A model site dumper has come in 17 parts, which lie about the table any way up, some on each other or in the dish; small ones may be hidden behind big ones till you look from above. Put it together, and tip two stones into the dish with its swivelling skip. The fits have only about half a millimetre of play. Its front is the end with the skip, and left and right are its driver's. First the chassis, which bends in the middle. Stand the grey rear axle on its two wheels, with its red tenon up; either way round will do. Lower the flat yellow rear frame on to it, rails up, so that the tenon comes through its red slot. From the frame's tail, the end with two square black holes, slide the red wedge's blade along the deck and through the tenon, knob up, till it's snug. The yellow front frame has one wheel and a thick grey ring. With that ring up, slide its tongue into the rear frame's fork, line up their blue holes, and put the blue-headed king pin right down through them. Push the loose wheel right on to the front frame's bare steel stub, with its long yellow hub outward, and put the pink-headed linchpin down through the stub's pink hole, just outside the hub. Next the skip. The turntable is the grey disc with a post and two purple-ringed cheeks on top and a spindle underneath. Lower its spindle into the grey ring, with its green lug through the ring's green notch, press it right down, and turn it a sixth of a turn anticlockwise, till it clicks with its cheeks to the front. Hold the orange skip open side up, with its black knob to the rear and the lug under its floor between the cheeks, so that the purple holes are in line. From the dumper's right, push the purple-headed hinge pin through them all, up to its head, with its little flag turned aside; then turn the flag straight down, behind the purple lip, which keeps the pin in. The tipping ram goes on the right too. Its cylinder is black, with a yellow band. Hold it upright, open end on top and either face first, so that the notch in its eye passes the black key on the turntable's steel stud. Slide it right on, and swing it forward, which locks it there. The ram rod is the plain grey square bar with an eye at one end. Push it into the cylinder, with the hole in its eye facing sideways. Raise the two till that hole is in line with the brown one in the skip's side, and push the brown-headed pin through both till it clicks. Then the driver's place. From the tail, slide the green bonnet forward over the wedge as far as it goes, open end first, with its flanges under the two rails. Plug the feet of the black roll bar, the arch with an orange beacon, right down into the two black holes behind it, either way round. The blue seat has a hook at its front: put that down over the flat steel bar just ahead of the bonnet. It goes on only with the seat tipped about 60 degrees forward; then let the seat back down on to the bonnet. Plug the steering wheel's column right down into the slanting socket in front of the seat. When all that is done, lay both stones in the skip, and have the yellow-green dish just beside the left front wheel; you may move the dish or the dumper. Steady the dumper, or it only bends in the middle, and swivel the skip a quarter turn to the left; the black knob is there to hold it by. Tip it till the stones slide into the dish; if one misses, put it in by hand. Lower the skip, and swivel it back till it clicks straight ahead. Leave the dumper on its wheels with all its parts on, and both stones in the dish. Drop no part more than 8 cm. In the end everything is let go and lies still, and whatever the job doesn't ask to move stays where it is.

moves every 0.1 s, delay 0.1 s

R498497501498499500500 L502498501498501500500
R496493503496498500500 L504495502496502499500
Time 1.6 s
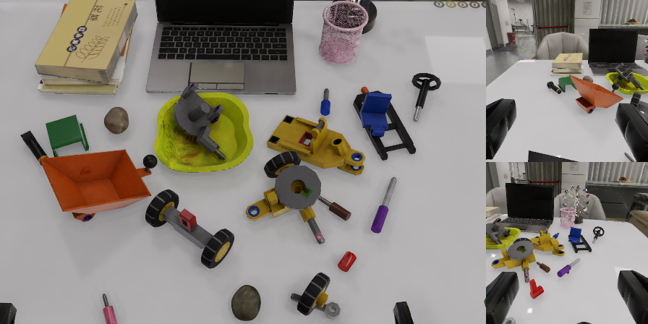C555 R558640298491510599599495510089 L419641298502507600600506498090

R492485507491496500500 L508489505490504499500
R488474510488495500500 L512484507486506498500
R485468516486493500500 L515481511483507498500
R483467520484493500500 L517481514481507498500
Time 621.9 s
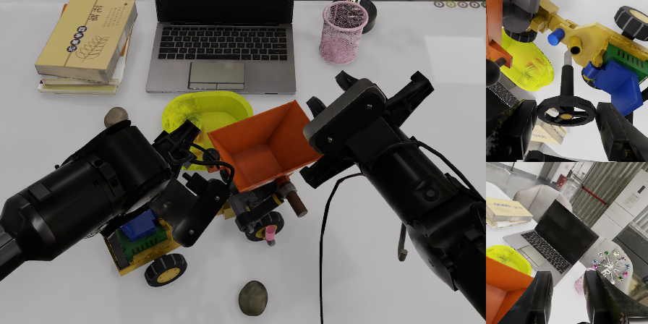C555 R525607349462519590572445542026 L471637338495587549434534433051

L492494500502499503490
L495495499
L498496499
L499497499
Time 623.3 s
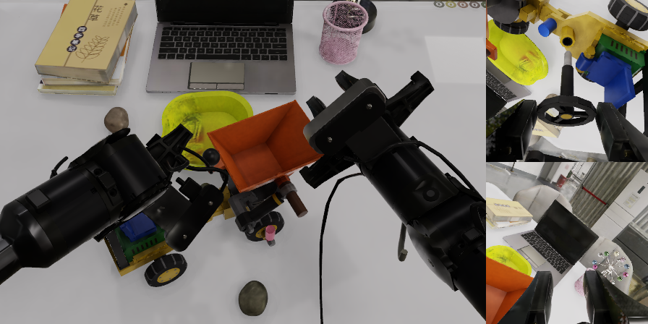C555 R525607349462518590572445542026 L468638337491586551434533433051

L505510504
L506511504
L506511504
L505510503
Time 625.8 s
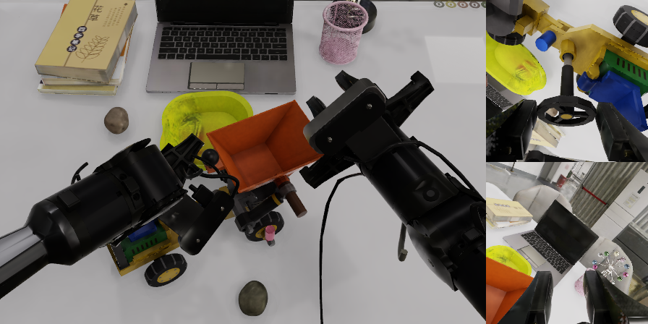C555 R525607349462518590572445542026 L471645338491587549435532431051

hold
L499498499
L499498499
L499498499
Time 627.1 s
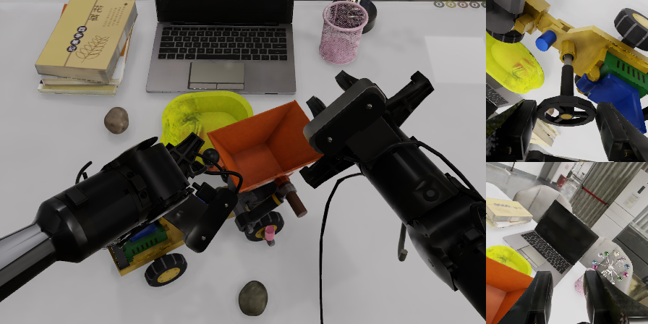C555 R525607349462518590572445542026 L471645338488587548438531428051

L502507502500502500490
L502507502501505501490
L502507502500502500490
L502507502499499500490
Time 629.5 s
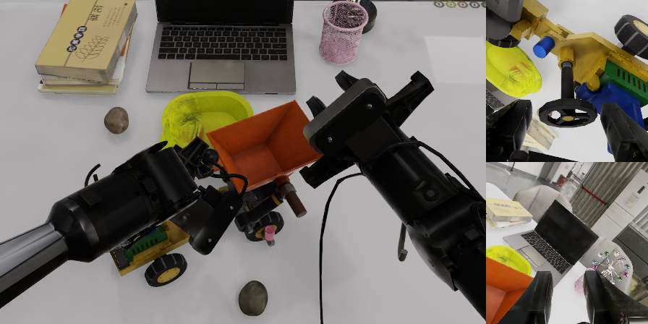C555 R525607349462518590572445542026 L472648338487587547439530427061

L500488495
L500492497
L500493498
L500493498
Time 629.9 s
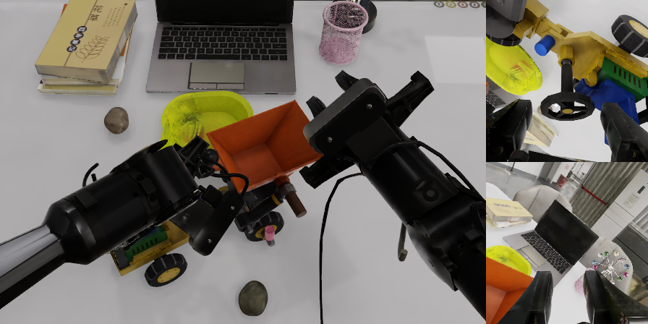C555 R525607349462518590572445542026 L473646337487587547439530427061

L500493498
L500495498
L501497498
hold
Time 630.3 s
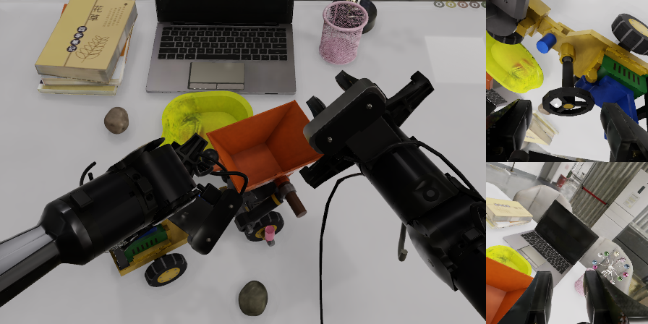C555 R525607349462518590572445542026 L472644337487587547439531427061

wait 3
L500500500500498499500
L500500500500497498500
L499499500500494496507
L499499500500491494507
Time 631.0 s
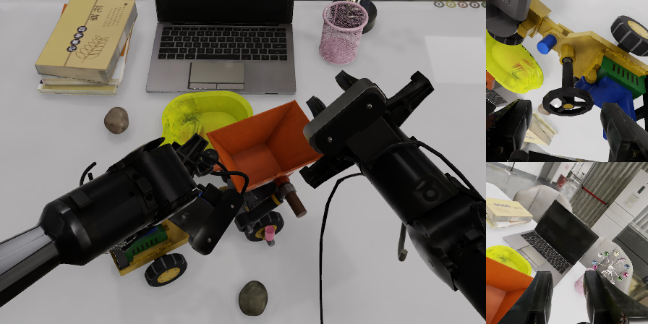C555 R525607349462518590572445542026 L473644336488587547440531426062

L498499500501489492505
L498499500501488492500
L498499500501487492500
L498501500500487492500
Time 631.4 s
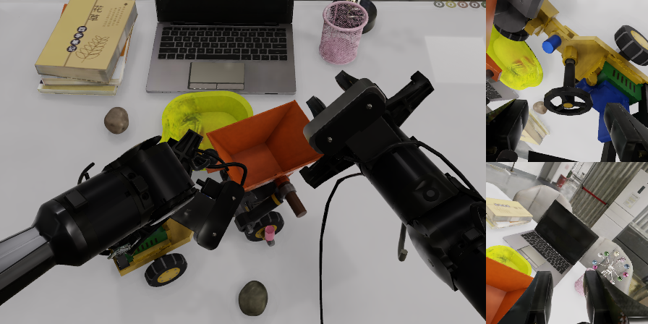C555 R525607349462518590572445542026 L473643336489588547450536421067

L498501500500487491500
L497500501500487491500
L497500501500486492500
L497501501500486492500
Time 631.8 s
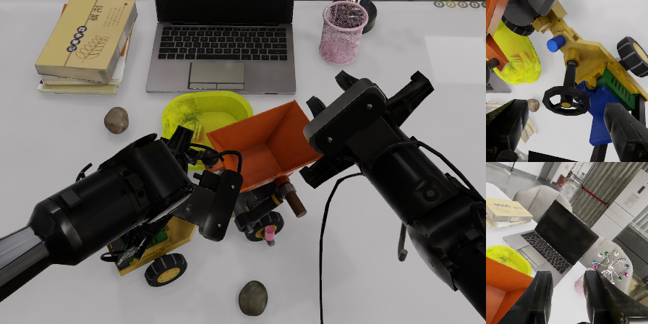C555 R525607349462518590572445542026 L473643335491589546463540416067

L498500501500486492500
L497500501500486491500
L497499501500486491500
L497499501500487491500
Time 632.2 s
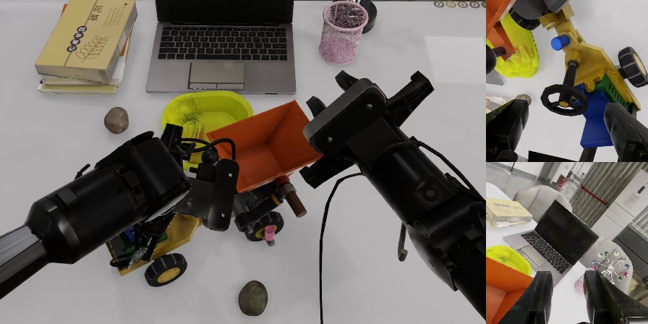C555 R525607349462518590572445542026 L473643335492589545478542412067

R499501501499500501500 L498500501500487492500
R498502501498500501500 L498500501500487492500
R494507501493501505540 L498499502500487491500
R490511501488501507540 L498497502501487491500
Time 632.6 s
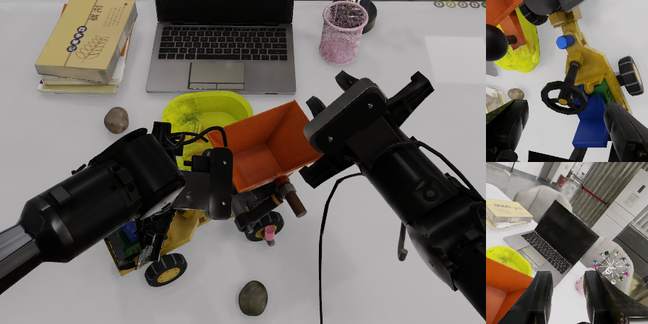C555 R524607349461519590573447542033 L473642334493590544493543410067

R487517500483503509528 L499486504503489490500
R486520500480504511508 L500477506505491489500
R487520499480504510500 L501466507508493488500
R488519498481505509500 L500459508509495487500
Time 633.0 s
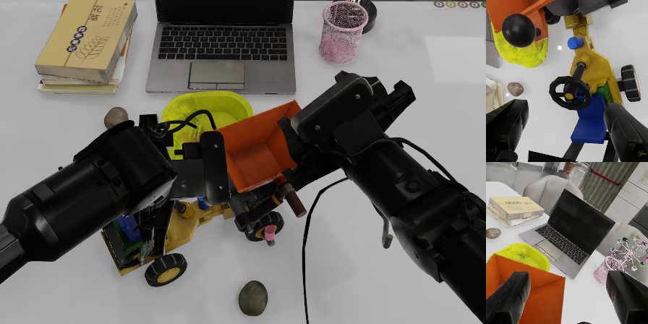C555 R520612349461530587579462549068 L473637335497589546506546412067

R489516497484505508500 L500460507509497488500
R489515496484505507500 L499459510510496488500
R489516495483506506500 L499459512510495487500
R493513495486505504500 L500467512508495489500
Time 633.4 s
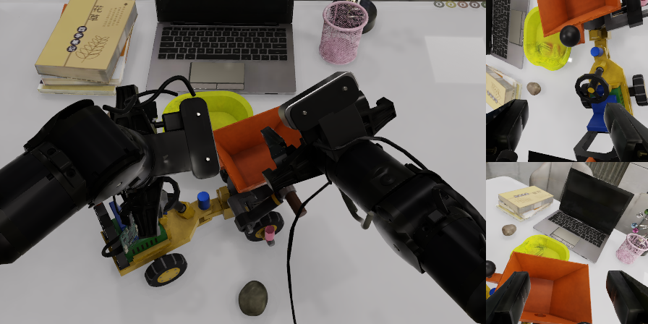C555 R516617348461542582585480550068 L472624336505584555515554417067

R492515493484506505500 L499482521505491488500
R491517491482507506500 L498496529503487487500
R490519489481509506500 L497511537500483487500
R490519487480509505500 L499522543499482487500
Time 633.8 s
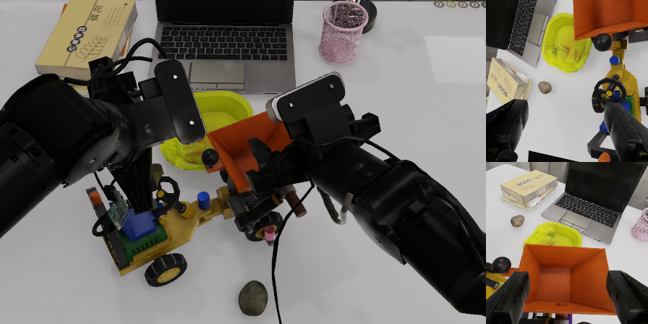C555 R512622345463553576589495546068 L470618341507580559530555422067

R494514489485508503500 L501522537499486489500
R496513489486507501500 L500523537499486489500
R496513488486508501500 L498522539500485488500
R498512489487507500500 L498519535500486489500
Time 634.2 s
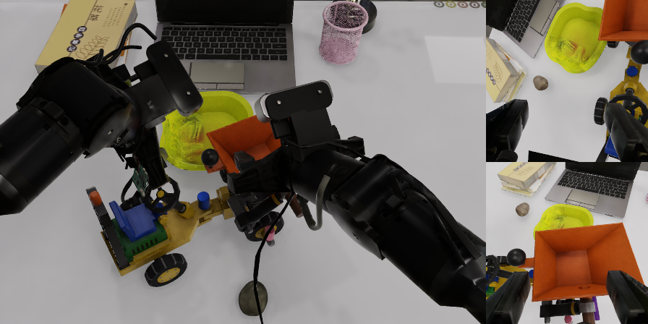C555 R508626342465564569592509538068 L468625351504582557548549427067

R499511488487508500500 L495521535500485489500
R499511487487508500500 L493522536500484489500
R499510488489508499500 L494519534501486489500
R500510487489508499500 L491520534502486489500
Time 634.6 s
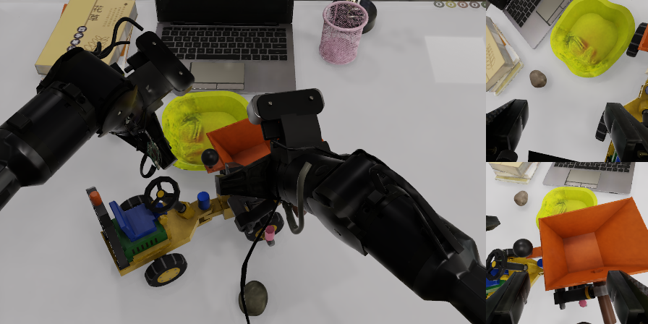C555 R506630338468571562594517528068 L465634359500584554563542435067

R501510487489508498500 L489521535502485488500
R503509488490507497500 L490518532502486489500
R504509487490507496500 L488520532502485489500
R504509486489508496500 L486521532502484489500
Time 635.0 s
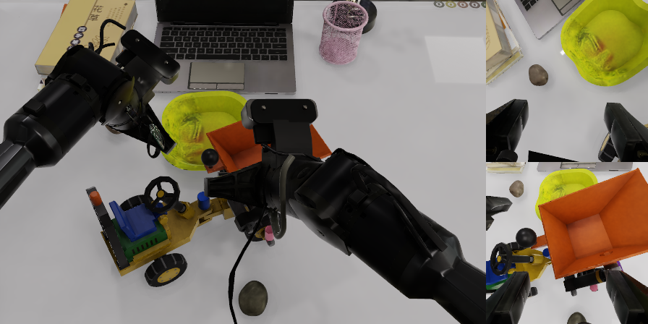C555 R504632335471577557596522519068 L460642367498585552576535445067

R504508487490508496500 L487518530503485489500
R505508486490508496500 L484519530503485489500
R505509484489509496500 L483519530503484489500
R506508485490508495500 L484517528503485489500
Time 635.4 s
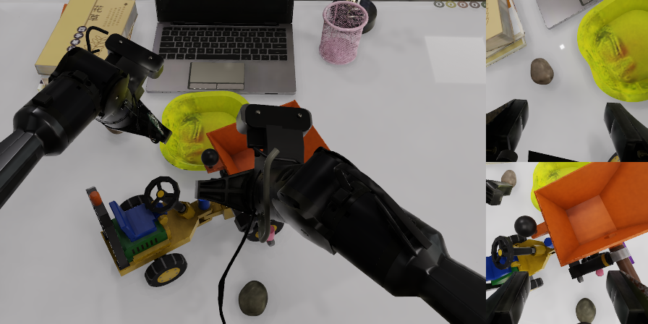C555 R502634331474582551596525509068 L455651375495587550586528459067

R507509483489509494500 L482518528503484489500
R508509482489510494500 L480519528504484489500
R508508482489510494500 L481517526504485489500
R508516479488512492500 L483518526504484488500
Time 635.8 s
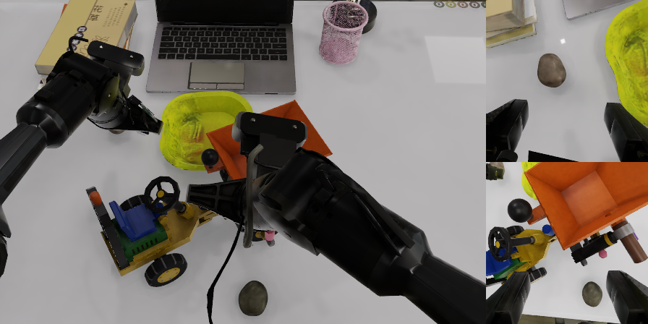C555 R500636327478587545597525497068 L448661381493588547594521474067

R508525477487515491500 L485520528505482486500
R509536477487515490500 L491515525505483486500
R512541480489515489500 L496510522506486486500
R514543482491513488500 L500504519506489488500
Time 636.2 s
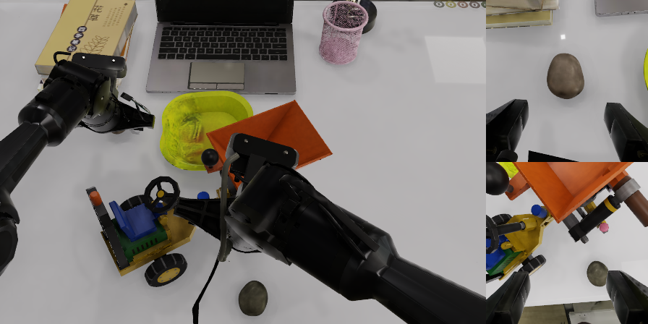C555 R498643321485592536595523480068 L443671386493589545599512492067

R517544482492512487500 L502498517507492490500
R517541484494511488500 L502494514507494492500
R519537485495509488500 L502491513506495493500
R519526489497507489500 L501489512506496494500
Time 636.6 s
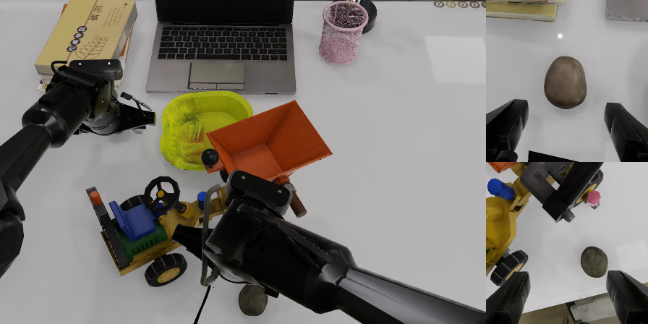C555 R497657316494595529592517466068 L444675388495589545600505500067

R520521490497505489500 L501488510506497495500
R521518491497504489500 L500488509506498496500
R522517491497504488500 L500488509506499496500
R522515491498503488500 L500488508505499496500
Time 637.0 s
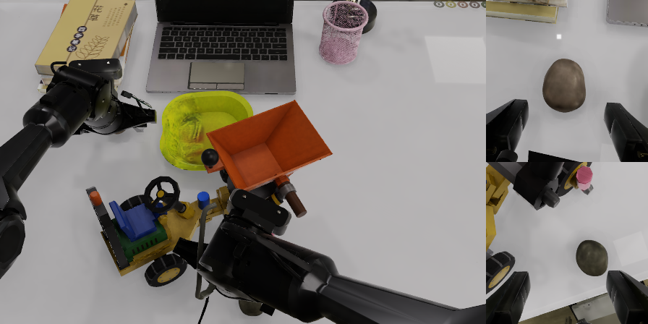C555 R497663313497596527590514459068 L444675389496589546600503502067

R522513492498502488500 L500489506504499497500
R522511493498502489500 L500491504503500498500
R522510493498502489500 L501491503
R522510492498502488500 L501493502
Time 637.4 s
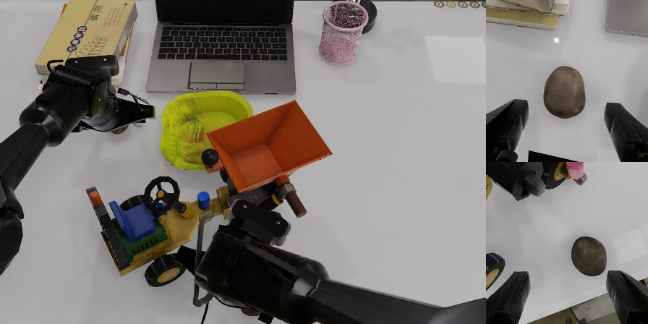C555 R498667312499597526589513456068 L444674391498588548600501503067

R523510492498501488500 L500496500
R523507493499501488500 L500499500
R523504495499500489500
R522502496499500489500
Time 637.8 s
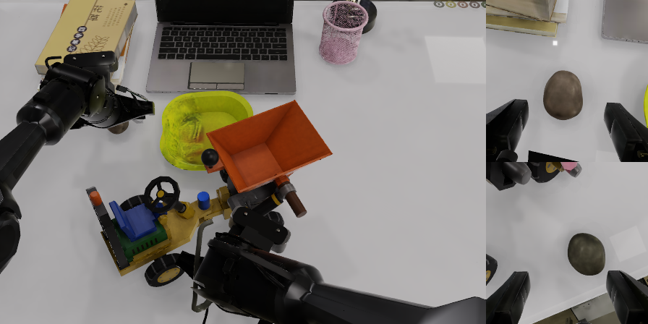C555 R498669311501597525588511454068 L444672391499587549600500503067

R522502497499499489500
R523502496499499489500
R523501496499499489500
R520501496499500490500
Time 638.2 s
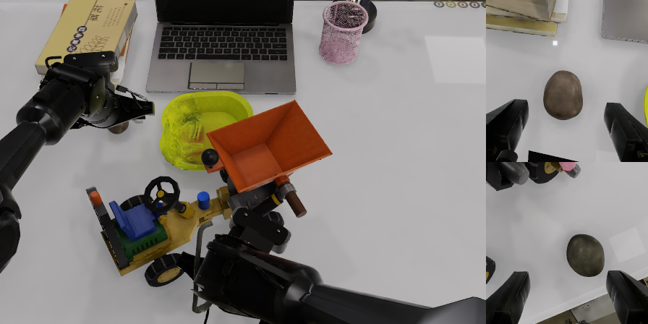C555 R499670311502597526588510455068 L444672391499587549600500503067

R516500497499500493500
R511499497499500495500
R507499498499501497500
R503498499
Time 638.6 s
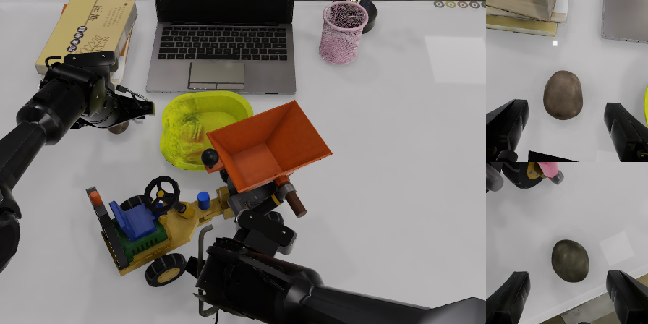C555 R502670310508597525589504455068 L444672391499587549600500503067

R501498500
R500498501
R499498501
hold
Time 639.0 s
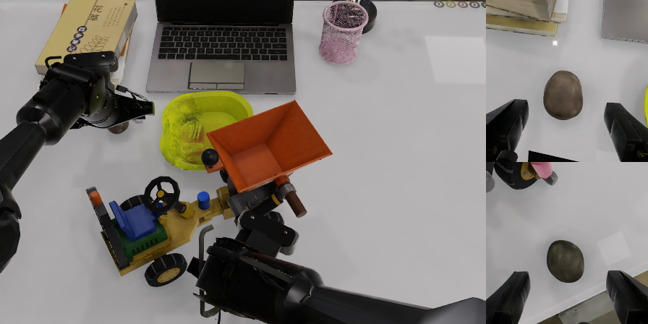C555 R503670310510597524589503454068 L444672391499587549600500503067

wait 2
L499505502
L498508504
L497515508
L497521512
L498522513
L499519512
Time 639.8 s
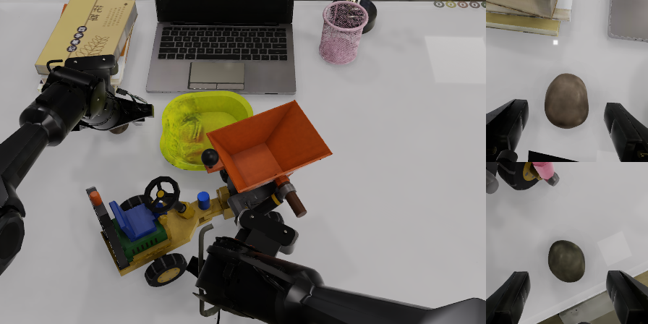C555 R503670310509596525589503454068 L443677393498587549600500503067

L500512509
L501506507
L501503505
L501502503
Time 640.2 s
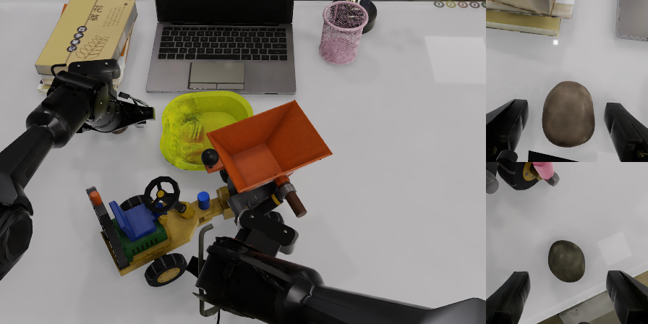C555 R503670310509596525589503454068 L443681395498587549600500503067

L501502502500499500460
L500503501500499500460
L501503501500499500460
L501503500500500500460
